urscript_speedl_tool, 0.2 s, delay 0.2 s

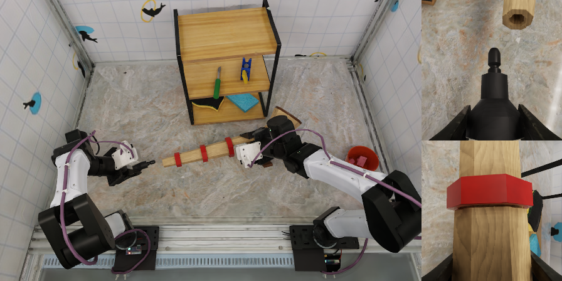R 79 830 455, -63 61 48, -16 -71 69, 54. L -272 839 380, 58 76 29, 36 8 -93, 40. Camera 951, -3 87 49, 100 4 0

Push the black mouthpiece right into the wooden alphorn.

speedl(in_tool([0.000, 0.000, 0.000, 0.00, 0.00, 0.00]), a=5) # right
rq_move(147) # right
speedl(in_tool([0.000, -0.003, 0.000, 0.01, -0.01, 0.03]), a=5) # left
rq_move(165) # left
